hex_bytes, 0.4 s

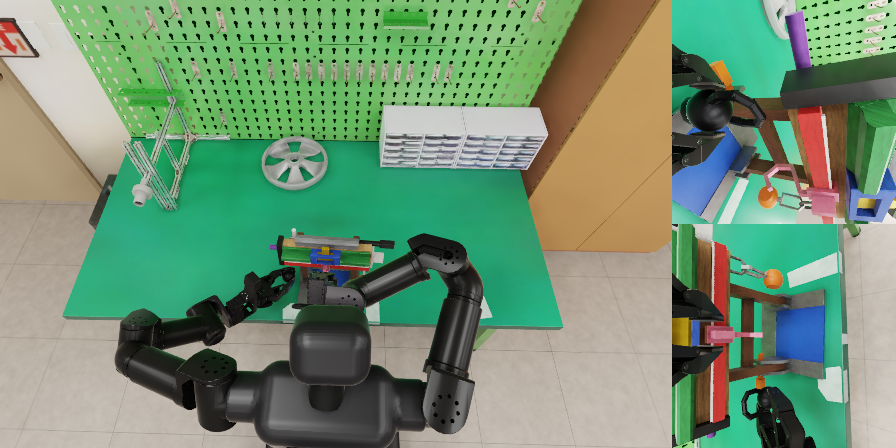R -42 1149 538, 5 81 58, -100 0 8, 27. L -175 1302 615, 68 26 69, 71 0 -70, 46. Camera 1428, 0 84 54, 100 0 0

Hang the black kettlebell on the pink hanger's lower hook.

800800800800800800BEF843A7B81363E7FC886B66
